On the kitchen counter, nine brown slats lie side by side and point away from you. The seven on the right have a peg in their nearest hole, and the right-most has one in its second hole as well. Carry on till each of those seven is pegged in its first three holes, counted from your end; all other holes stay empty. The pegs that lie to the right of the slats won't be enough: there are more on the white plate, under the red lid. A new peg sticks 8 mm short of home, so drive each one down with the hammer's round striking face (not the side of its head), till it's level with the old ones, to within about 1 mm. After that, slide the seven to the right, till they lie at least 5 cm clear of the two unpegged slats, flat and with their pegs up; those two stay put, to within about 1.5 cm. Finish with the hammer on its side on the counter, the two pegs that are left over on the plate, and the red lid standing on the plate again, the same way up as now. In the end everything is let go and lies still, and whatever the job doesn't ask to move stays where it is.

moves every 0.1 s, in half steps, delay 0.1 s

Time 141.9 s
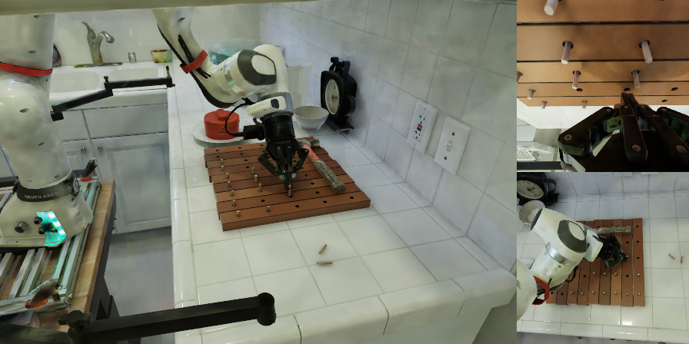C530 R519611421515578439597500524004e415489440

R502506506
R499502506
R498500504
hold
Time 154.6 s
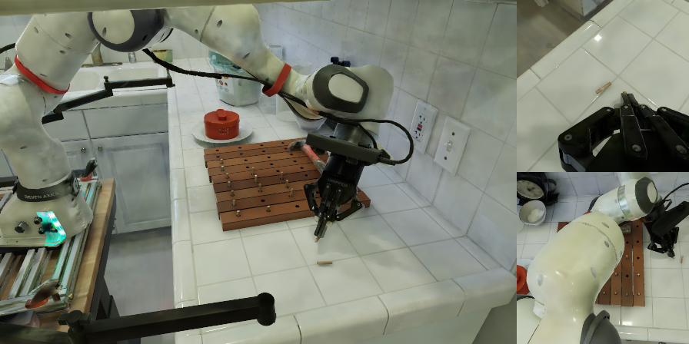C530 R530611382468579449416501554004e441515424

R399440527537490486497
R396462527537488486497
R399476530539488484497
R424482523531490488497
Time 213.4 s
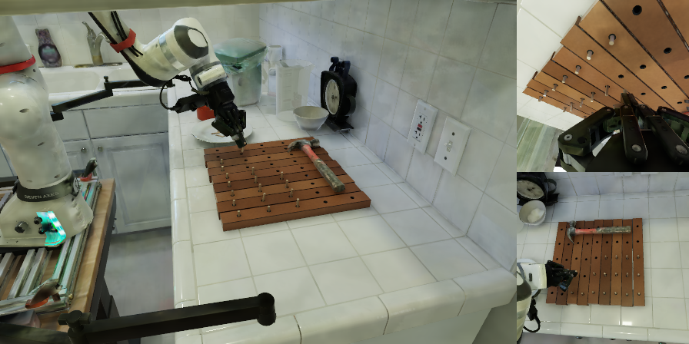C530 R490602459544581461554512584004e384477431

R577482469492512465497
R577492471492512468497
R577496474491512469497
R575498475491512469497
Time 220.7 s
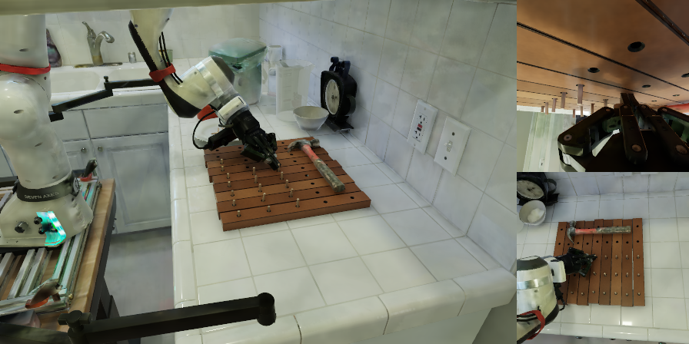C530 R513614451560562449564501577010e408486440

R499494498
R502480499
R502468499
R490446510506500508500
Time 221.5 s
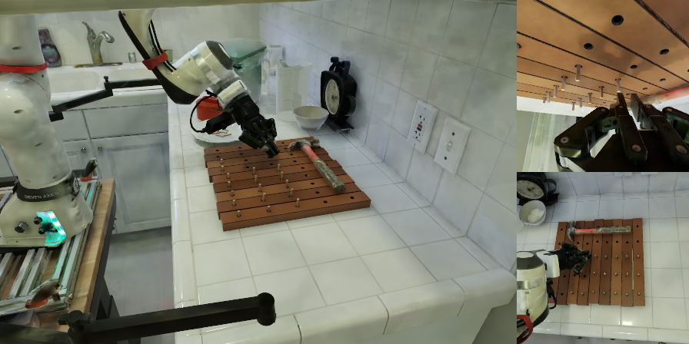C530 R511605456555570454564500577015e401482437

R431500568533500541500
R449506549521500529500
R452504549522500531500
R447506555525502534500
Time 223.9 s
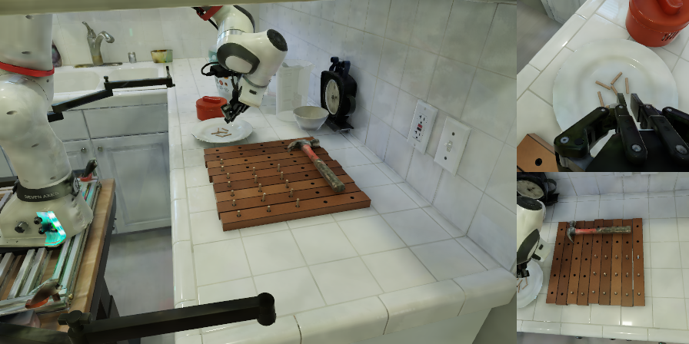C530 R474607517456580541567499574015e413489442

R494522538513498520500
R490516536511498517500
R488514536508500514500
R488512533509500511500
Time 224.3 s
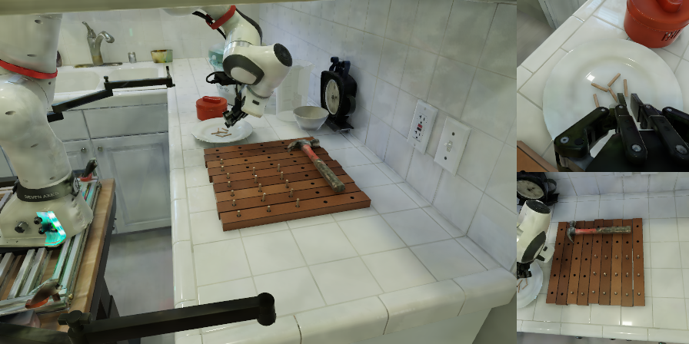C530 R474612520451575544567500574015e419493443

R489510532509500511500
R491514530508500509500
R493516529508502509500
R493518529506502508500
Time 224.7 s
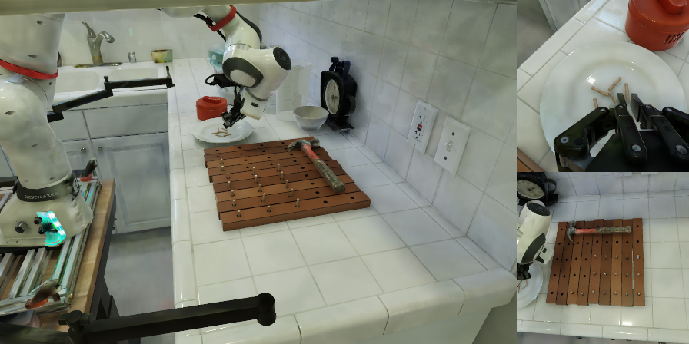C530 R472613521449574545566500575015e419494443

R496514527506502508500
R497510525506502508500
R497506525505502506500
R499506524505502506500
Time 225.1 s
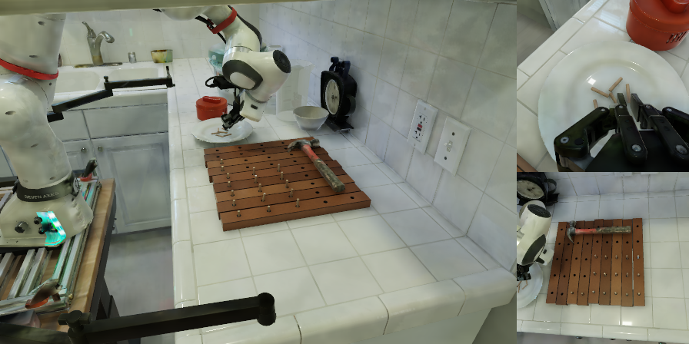C530 R471615522449573545566500575015e420494444

R499504524505502506500
R499504524505502506500
R501504520505502506500
R503504513504502505500
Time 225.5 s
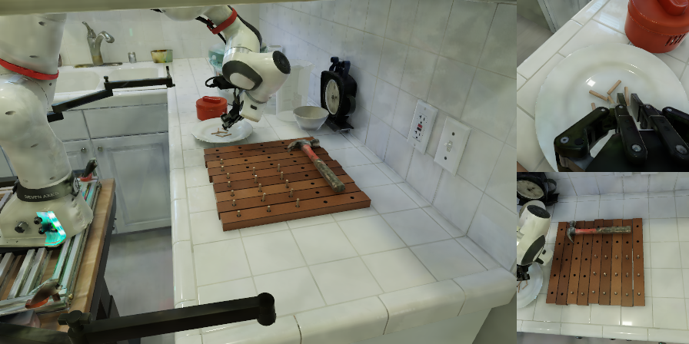C530 R471615524448572546567500575015e421495444

R503502507
hold
hold
R497494497
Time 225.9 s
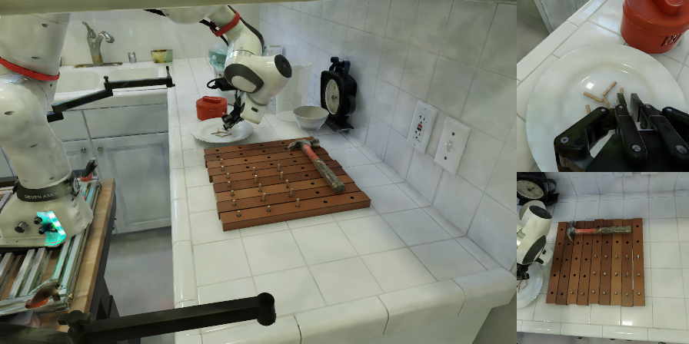C530 R472616525448571547567500574015e422496444

R496496498
R495496497
R495496497
R495496497
R495496497
R495496497
R497496497
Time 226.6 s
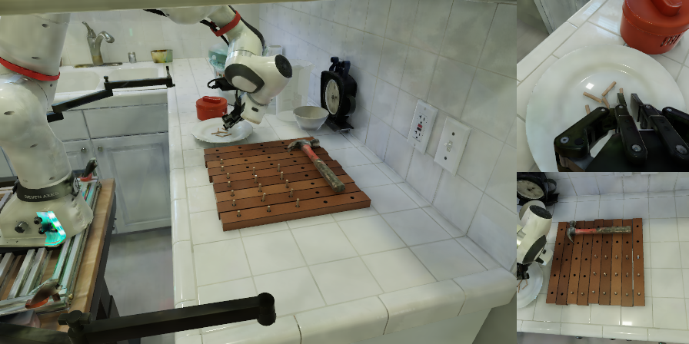C530 R472616525448571547567500574015e423497444

R497498497
R497498497
R499498498
R497502500
R494506502
R493510503
R489514506
R488518507
R491520508
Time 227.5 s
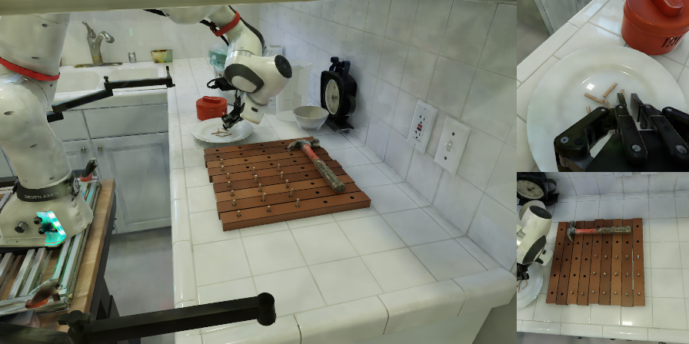C530 R471616525447570547567501574015e422496444

R493520508
R498520507
R501518507
R501518507
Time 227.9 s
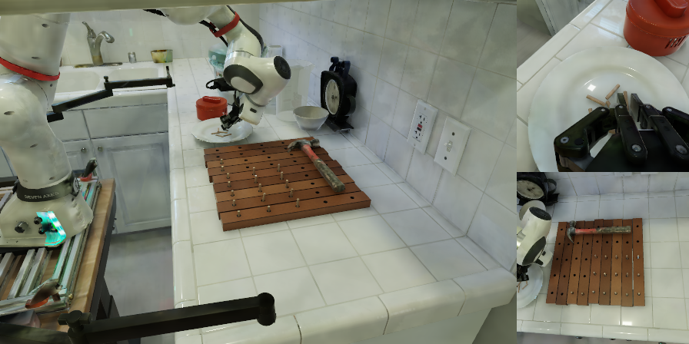C530 R470616525446570547567501574015e423497444

R501518507
R501518507
R503516507
R502514506
R504508505
R504504502
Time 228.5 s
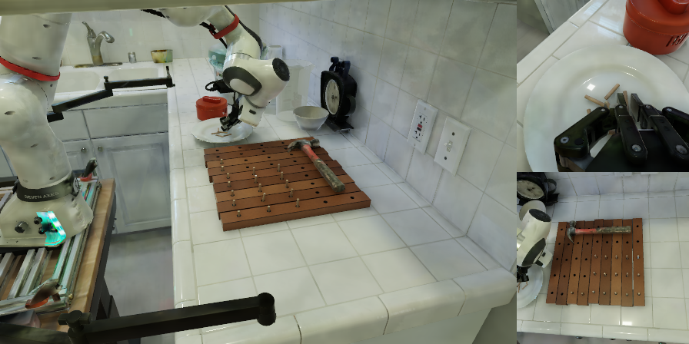C530 R469618526447571547567501574015e423497445

R503504500
hold
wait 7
R502502499500500500486
R502502499500500500486
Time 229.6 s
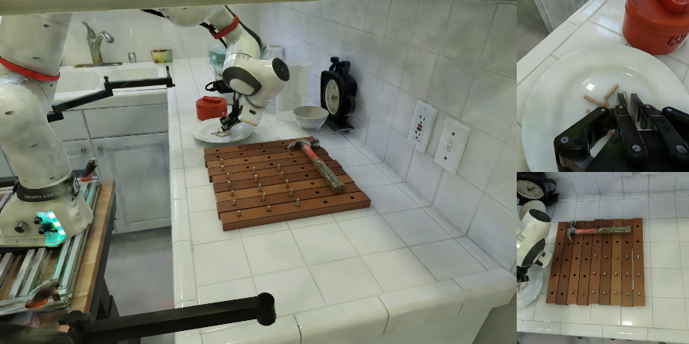C530 R470618526447571547567500574013e423497445

R502502499500500500489
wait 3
R499490498
R499478498
R502450486492502496496
R506420475482504491496
R510398451469508484496
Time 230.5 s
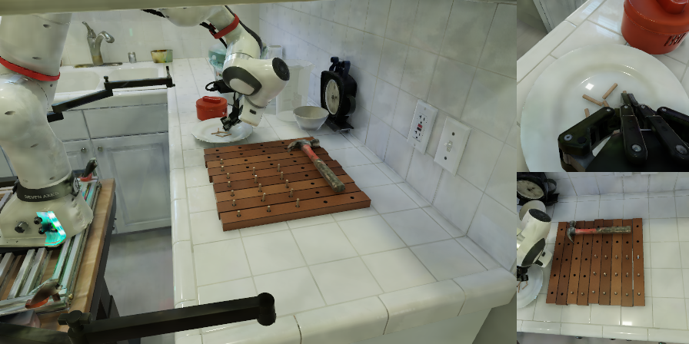C530 R470618526448571547568500574004e422496445

R508382430458512477496
R504400412452516475496
R498426402449518472496
R496454396449518472496
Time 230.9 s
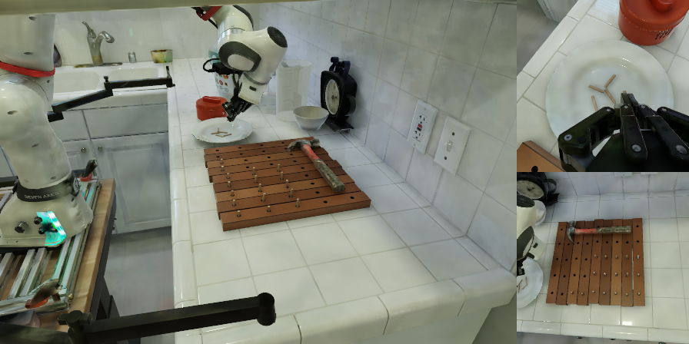C530 R475607521457581539570504571004e414490443

R496472393447518473496
R497478394449520474496
R500476395450520473496
R503474398452520472496
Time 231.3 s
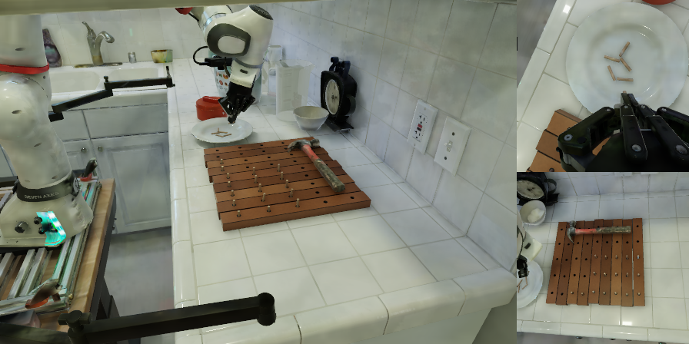C530 R477604506473595517577511563004e403484441

R504472397451520470497
R504472397451520470497
R505472398452520469497
R507474400452522469497
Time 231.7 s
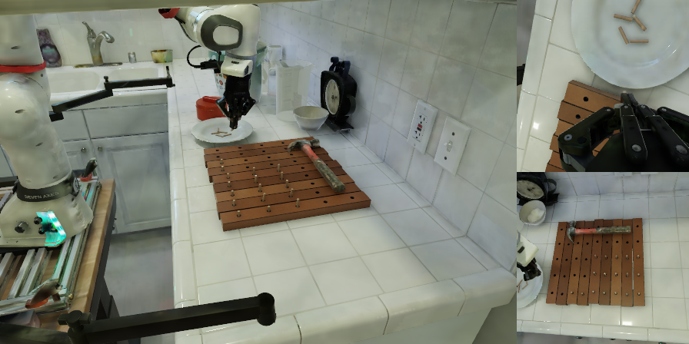C530 R480604495485599498582513555004e399482439

R508474398454522468497
R508474398452522469497
R509474396452520469497
R507472394451520470497
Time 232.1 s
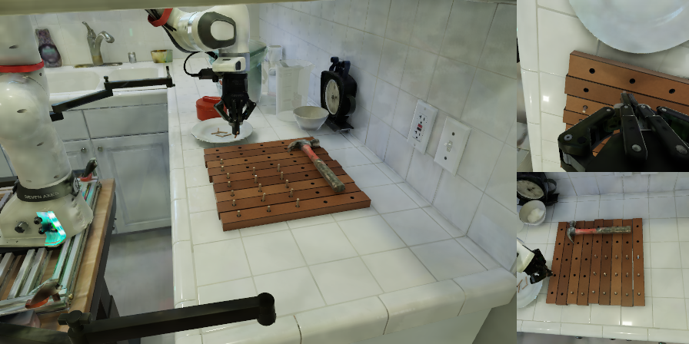C530 R483604482500597474589512545004e396481439

R508470391449522469497
R510468392449522469497
R513470395449522469497
R510472420463518476497
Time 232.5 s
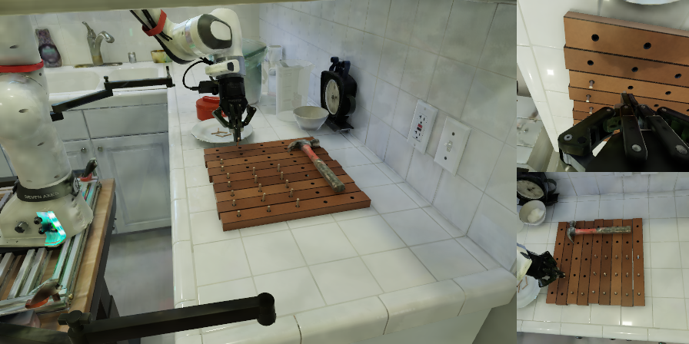C530 R485603469510588453593508536004e396481439

R510486433468516479497
R510494438469514481497
R511496443472514481497
R508502453476512486497
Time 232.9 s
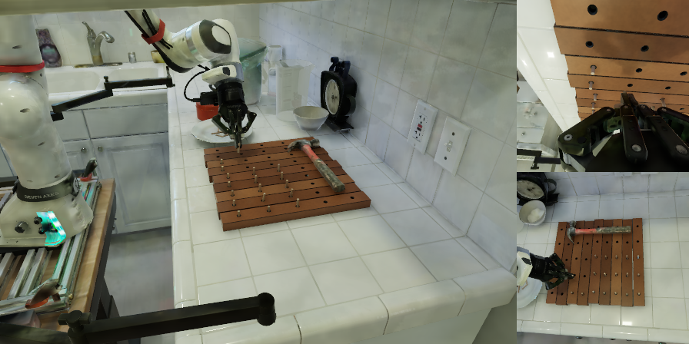C530 R486604461515580441595505530004e398482441

R507500461480510488497
R508496465483510488497
R509492470483508488497
R510486471486508488497
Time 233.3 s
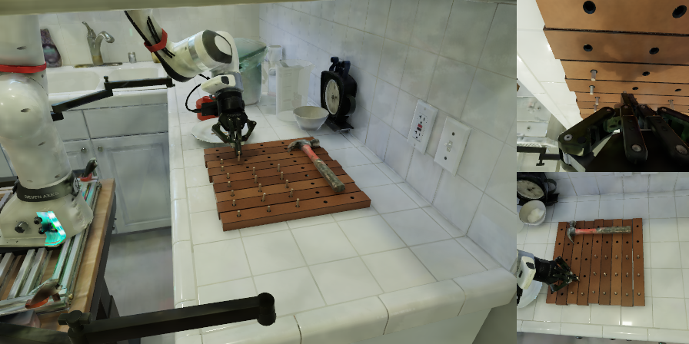C530 R486609459515576437596504528004e401483443

R510486474487506490497
R510486477488506492497
R511486478488506492497
R509482480490506490497
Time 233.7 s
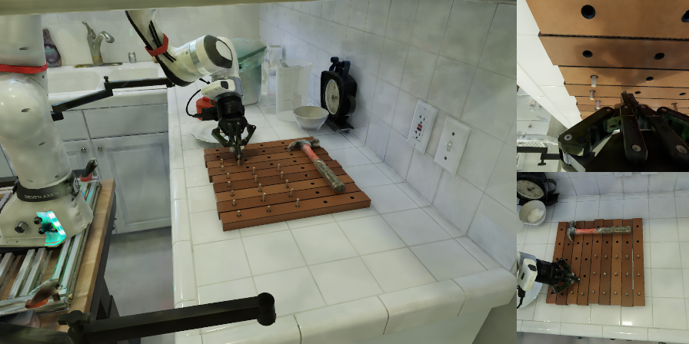C530 R486611458516574435596503527004e403484444

R512478480491506492497
R513472482491504492497
R513472482491504492497
R513472482491504492497
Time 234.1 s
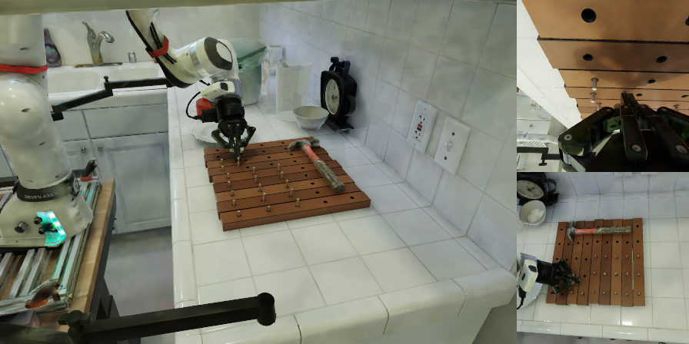C530 R486612457516574434596503527004e403485444

R512474483491504492497
R510476484492504493497
R505480491495504497497
R503486495
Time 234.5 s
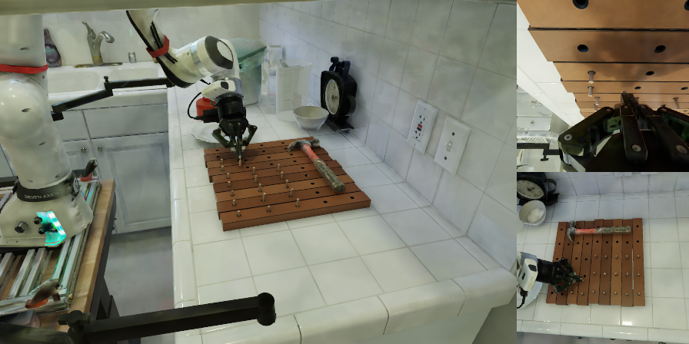C530 R487610456517571432597501525004e403485444

R500492497
hold
hold
hold
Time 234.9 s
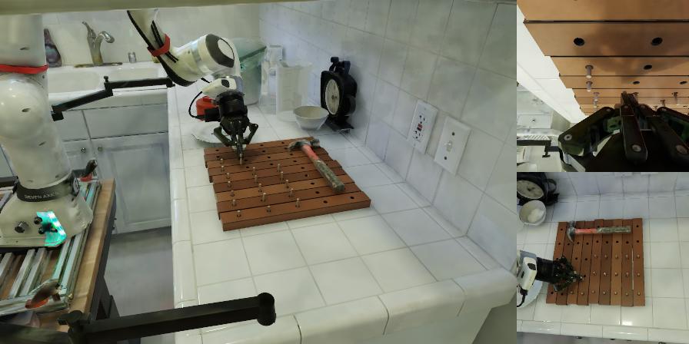C530 R488609455517571431597501524004e403485444

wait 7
R504506502
R510510502
R510510502
R515514506
R519518508
R523520510
R527522512
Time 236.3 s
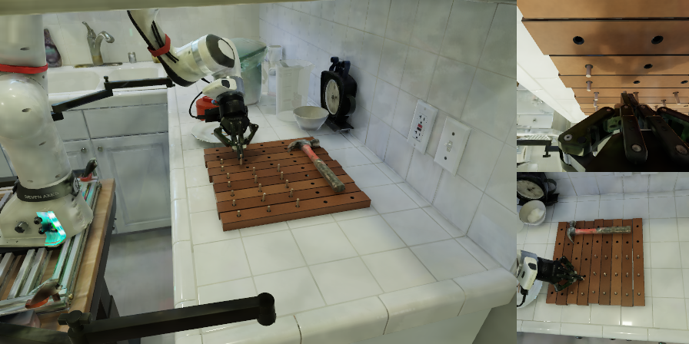C530 R488609455516570431597501524004e403485444

R528524513
R527524512
R524522511
R523518510
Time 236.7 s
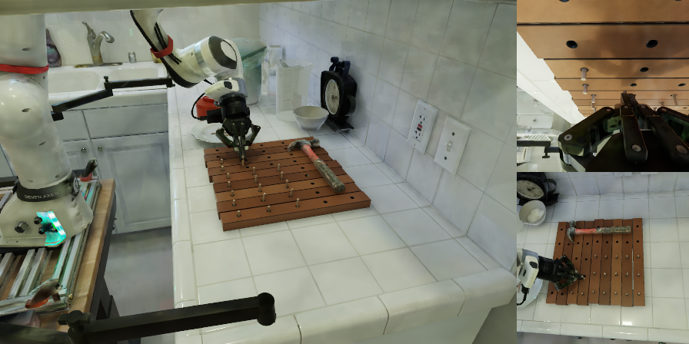C530 R489610455516571431597501524004e405486445

R522516511
R520514509
R518514509
R518514509
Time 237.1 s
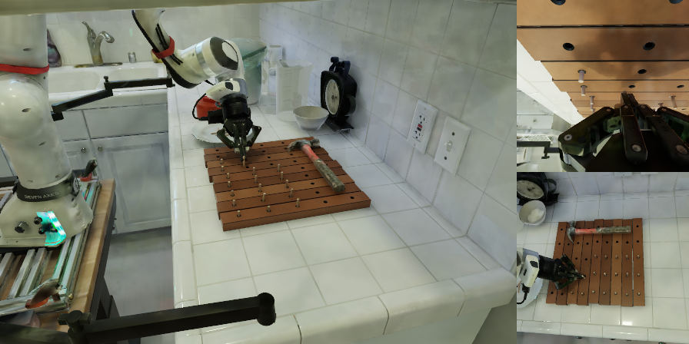C530 R490611455516570431597501523004e406486445

R516514507
R512512506
R508508504
R504504502
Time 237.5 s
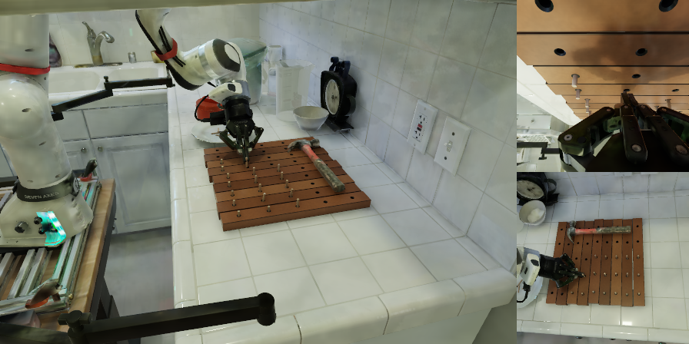C530 R491612456516570431597502524004e408487446

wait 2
R499496498
R499496498
R499496498
R497496497
R496496498
R497496500
R497496500
R497496500
R494502499
R494506499
R492510499
R489512499
R488512497
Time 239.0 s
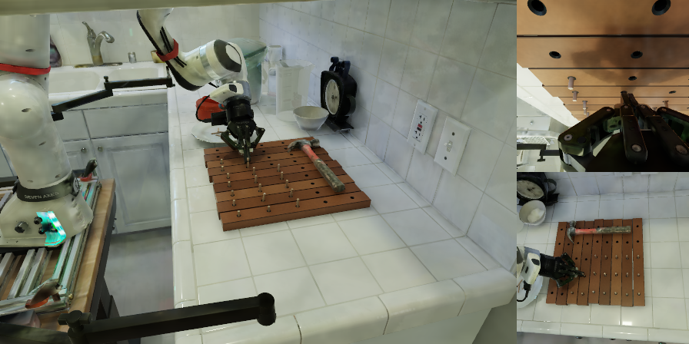C530 R492613457516571431597501524004e408488446

R489512499
R497510500
R503508503
R504508502
R503506500
R502506499
R502506499
R502506499
R500506500
R501506502
R501506502
R500506500
R500506500
R500506500
hold
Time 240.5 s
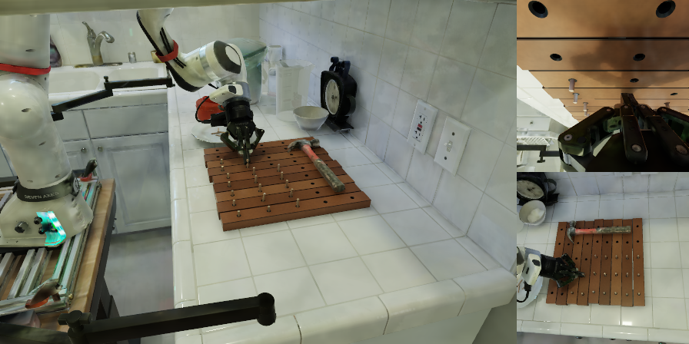C530 R492614456517571431597501524004e408488446

hold
hold
hold
hold
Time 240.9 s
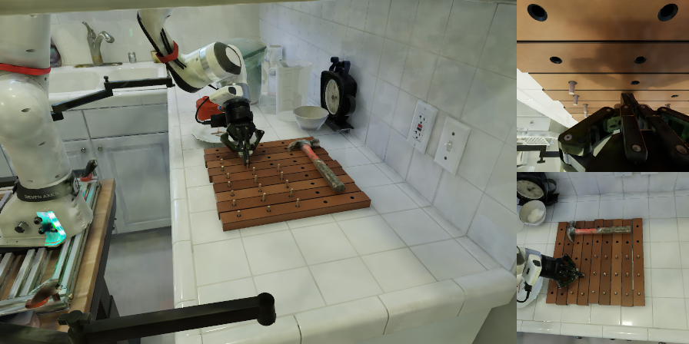C530 R492614456516571431597501524004e409488447

hold
R501498502500500500514
R501498502500500500511
R501498502500500500509
hold
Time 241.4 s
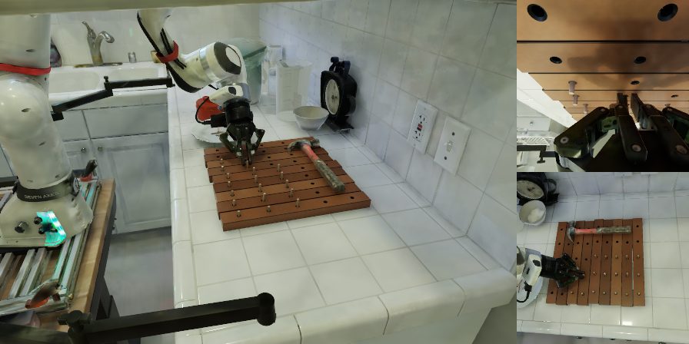C530 R492614456517571431597501524015e409488446

R500484500
R500470500
R488444507505496506500
R472420513510490512500
R449428526520484525500
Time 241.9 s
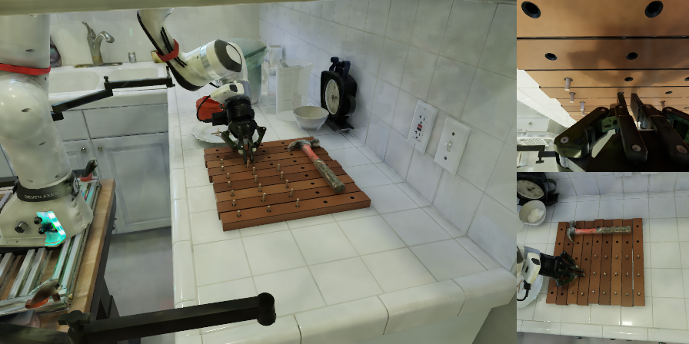C530 R493612458518572432597500526015e407487446

R427446533526480533500
R409468537533476538500
R402484540536472538500
R400492542537472540500
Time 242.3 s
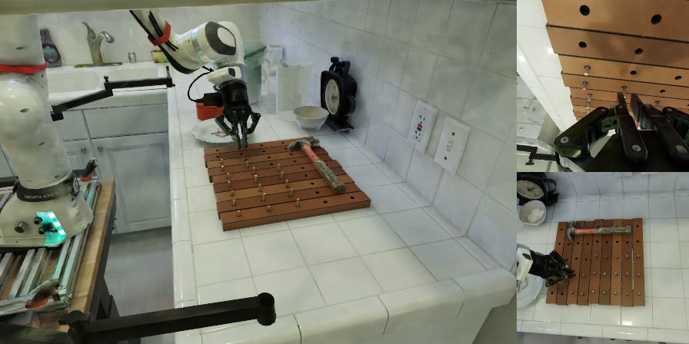C530 R487605464513581443593510535015e400483442

R401492543537472540500
R408490545537472540500
R414490549537472537500
R422490550537472537500
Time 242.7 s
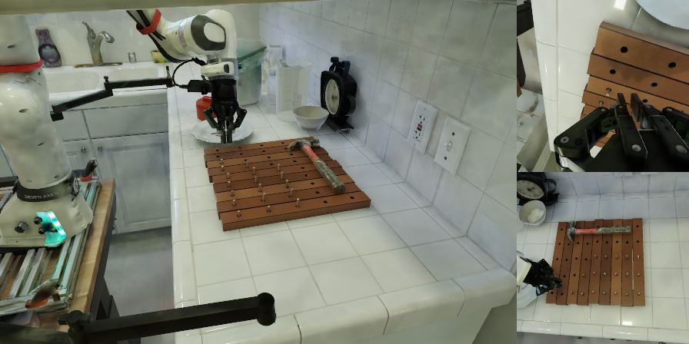C530 R476605472502591458585520549015e393480438

R426490552537472537500
R437490556539472536500
R445490559539472536500
R458490562539472536500
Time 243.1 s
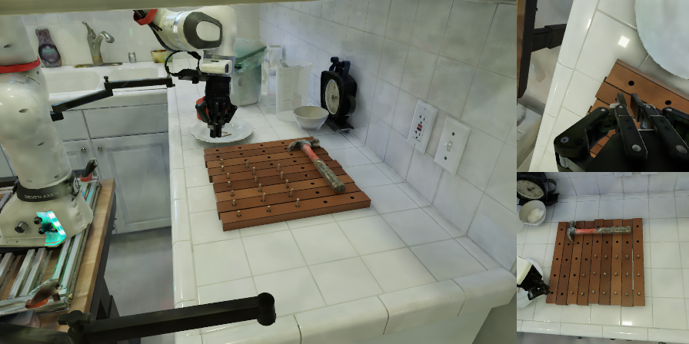C530 R467604481489596474574525563015e390479437

R470490565540472537500
R484488569538472538500
R494490572535472541500
R505494576535472544500
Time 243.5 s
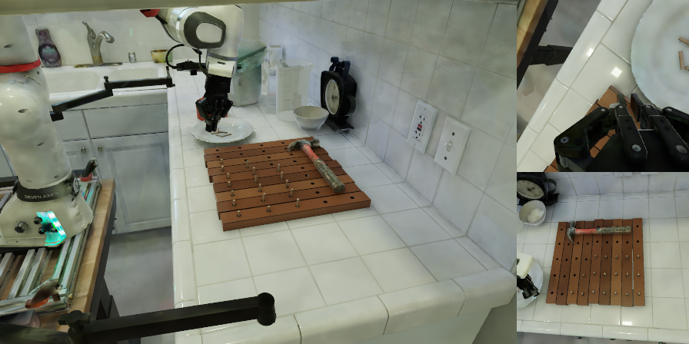C530 R463603489479597488562523575015e390479437

R512496582535472544500
R520496586536472545500
R527496588536472545500
R533494592538472544500
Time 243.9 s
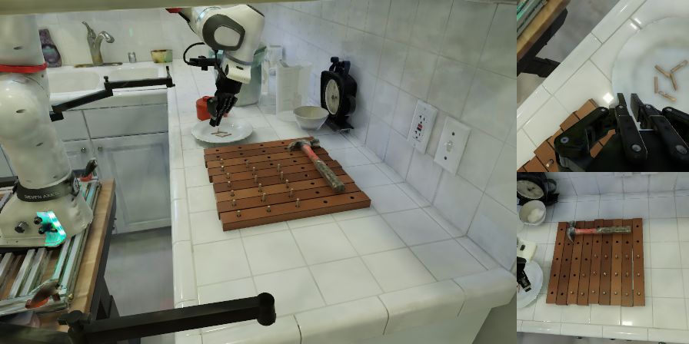C530 R465603500460592500545519587015e402484441

R535494595538472544500
R534508591538472544500
R534522581538472544500
R525520560529480533500
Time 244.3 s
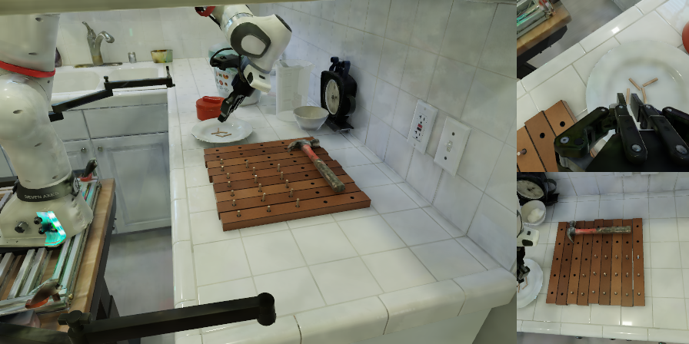C530 R470604511444582508530511595015e417493446

R523528548525484528500
R517524540522486524500
R512512534519490521500
R500508528514492514500
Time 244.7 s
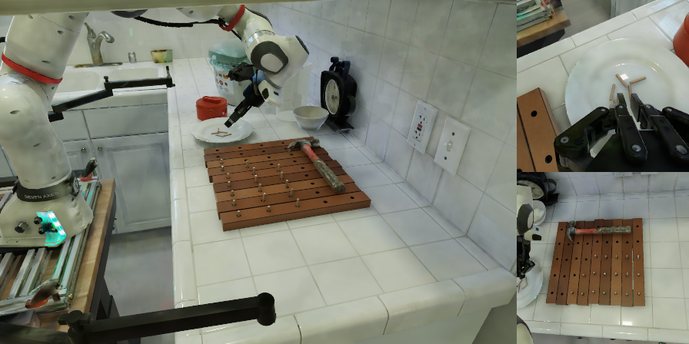C530 R473611516434574511522505598015e428504450

R490504523512496511500
R482500519508496509500
R481498518506498508500
R483498517505498506500
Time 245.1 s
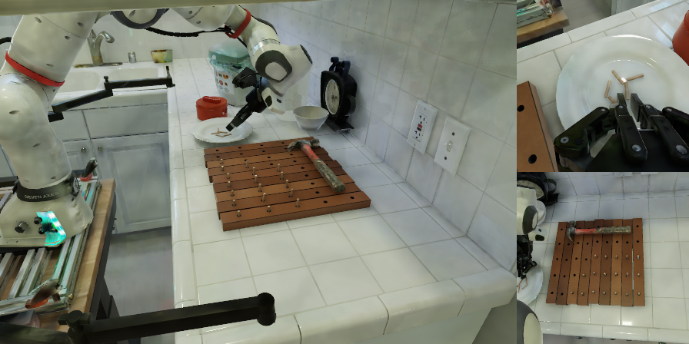C530 R474614518431572512520503598015e432509451

R481500515507500505500
R481502515507500505500
R481504515505500503500
R483500514505500503500
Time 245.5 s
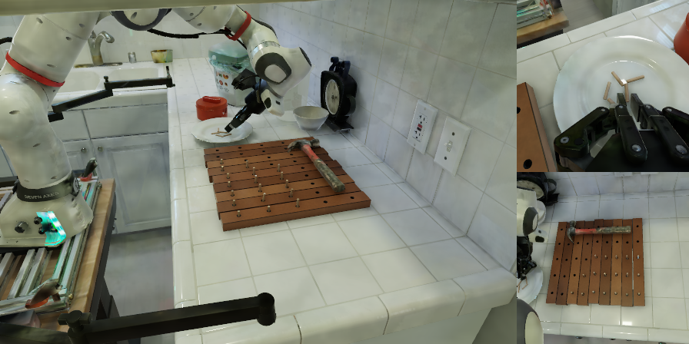C530 R472616518430571511519503598015e432509451

R484498513505500503500
R487496513
R487494513
R487494513
R487494513
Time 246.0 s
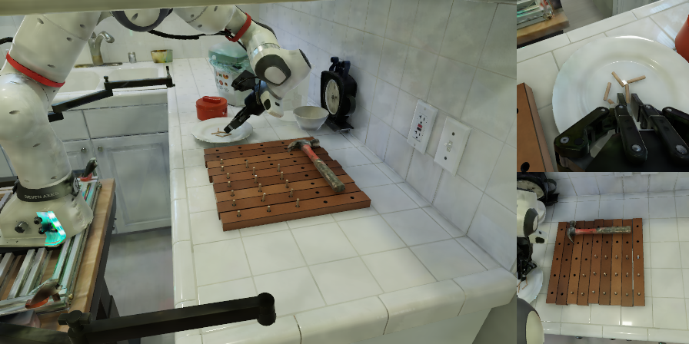C530 R472616518430570511519503598015e433510451

R490494510
R492496506
R496496501
hold
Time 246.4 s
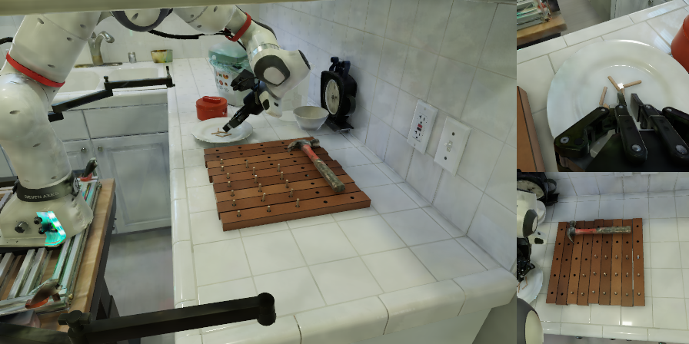C530 R471616520429569513519501598015e432510451

R500498497
R500498497
R500498497
R500498497
R500498497
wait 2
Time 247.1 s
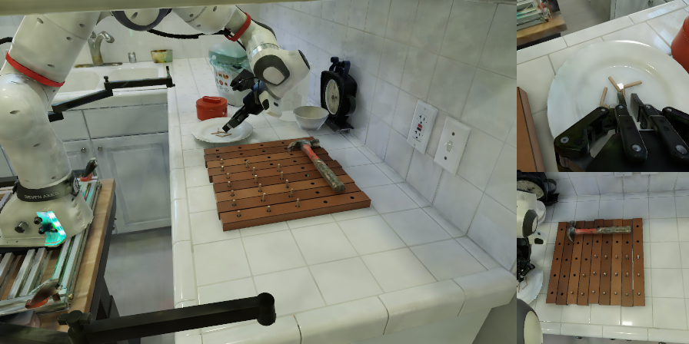C530 R470616520429569513519501598015e432509451

hold
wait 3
R497504500
R494508502
R491510502
